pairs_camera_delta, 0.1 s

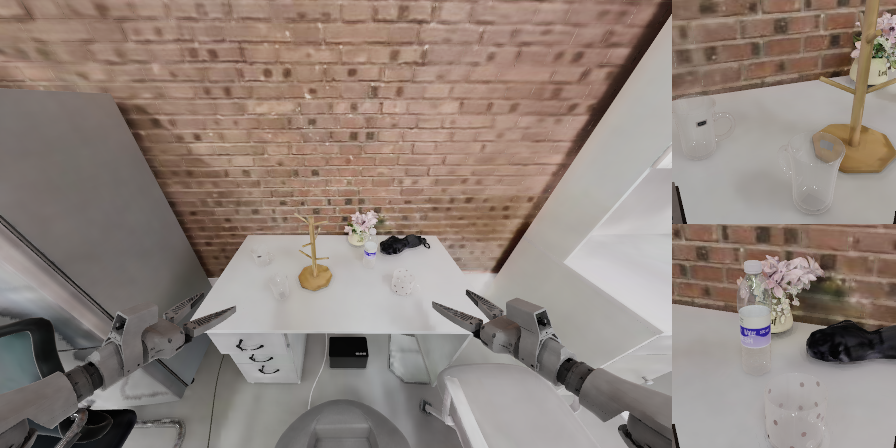R 353 229 570, -29 -16 94, 95 -18 26, 119. L -357 235 561, 34 -15 93, 93 19 -31, 119. Base. Camera 721, 0 -84 -54

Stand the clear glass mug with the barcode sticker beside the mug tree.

R: position x=+0 y=+0 z=+0 rotation rx=+0.0 ry=+0.1 rz=+0.0 grip=-1 | L: position x=+0 y=+0 z=+0 | base forward=+10 left=-3 turn_left=+0.0
